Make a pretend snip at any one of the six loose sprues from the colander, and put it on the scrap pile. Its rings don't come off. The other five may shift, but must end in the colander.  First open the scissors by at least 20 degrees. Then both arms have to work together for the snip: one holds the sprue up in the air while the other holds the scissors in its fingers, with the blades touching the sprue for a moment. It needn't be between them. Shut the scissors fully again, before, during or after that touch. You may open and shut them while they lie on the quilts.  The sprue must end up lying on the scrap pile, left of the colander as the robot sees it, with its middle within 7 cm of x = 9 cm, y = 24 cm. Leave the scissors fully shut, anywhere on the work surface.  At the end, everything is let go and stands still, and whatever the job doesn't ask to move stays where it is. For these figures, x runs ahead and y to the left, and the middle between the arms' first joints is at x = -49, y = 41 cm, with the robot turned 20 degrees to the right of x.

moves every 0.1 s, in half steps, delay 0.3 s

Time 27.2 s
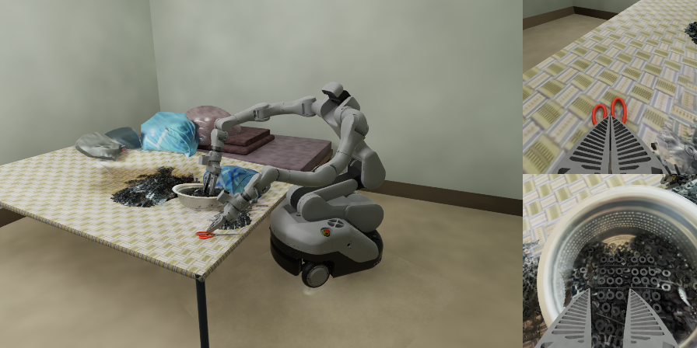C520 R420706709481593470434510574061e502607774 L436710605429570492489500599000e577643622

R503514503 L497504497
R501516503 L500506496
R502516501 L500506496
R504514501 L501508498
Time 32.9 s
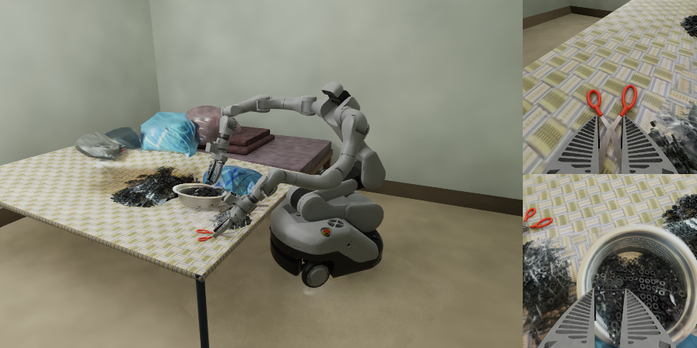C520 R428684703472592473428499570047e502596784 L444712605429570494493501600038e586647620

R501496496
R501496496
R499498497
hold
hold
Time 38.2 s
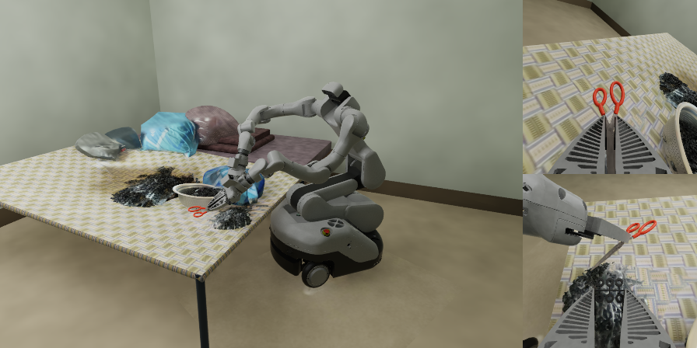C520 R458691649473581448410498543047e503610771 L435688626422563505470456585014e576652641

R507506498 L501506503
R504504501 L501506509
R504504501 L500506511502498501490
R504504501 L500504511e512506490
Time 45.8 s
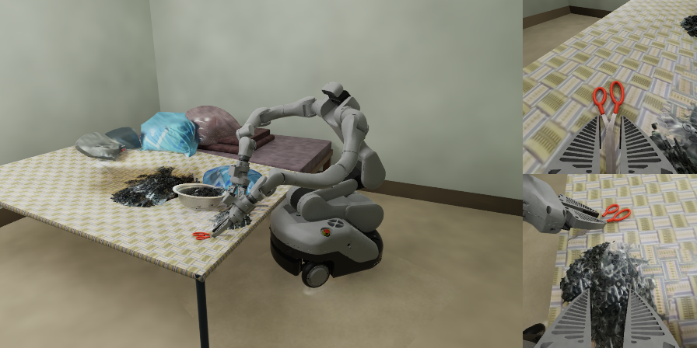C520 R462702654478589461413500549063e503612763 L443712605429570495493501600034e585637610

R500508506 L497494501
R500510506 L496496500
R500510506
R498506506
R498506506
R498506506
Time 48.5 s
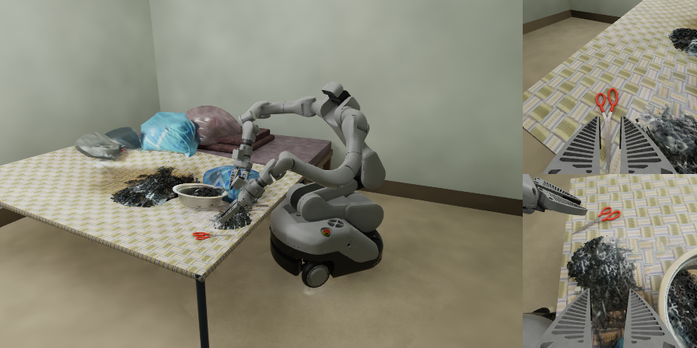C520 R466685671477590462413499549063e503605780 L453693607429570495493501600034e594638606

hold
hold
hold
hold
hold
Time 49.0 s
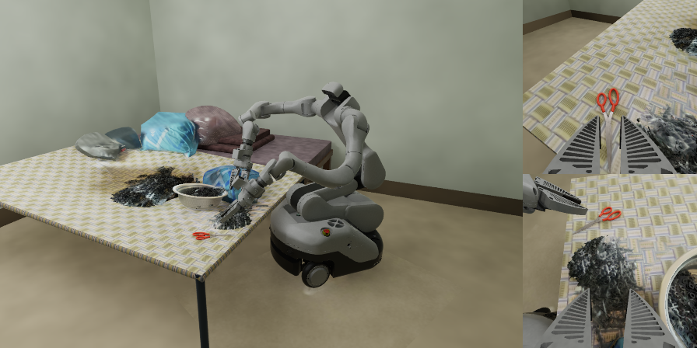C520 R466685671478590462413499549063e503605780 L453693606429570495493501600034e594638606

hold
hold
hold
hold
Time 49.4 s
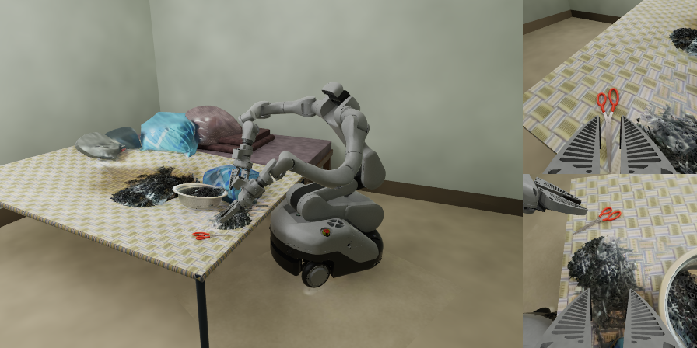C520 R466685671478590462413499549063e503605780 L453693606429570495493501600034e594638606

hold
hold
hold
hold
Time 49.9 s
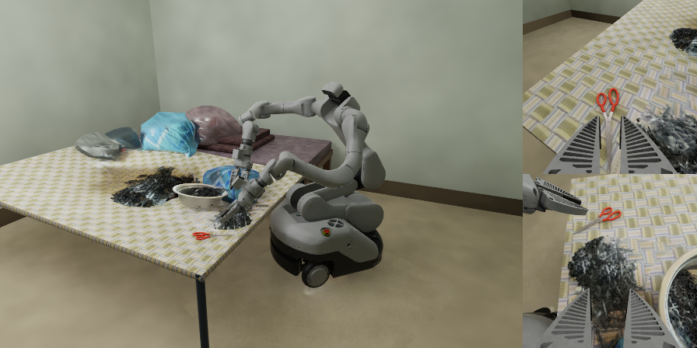C520 R466685671478590462413499549063e503605780 L453693607429570495493501600034e594638606

done
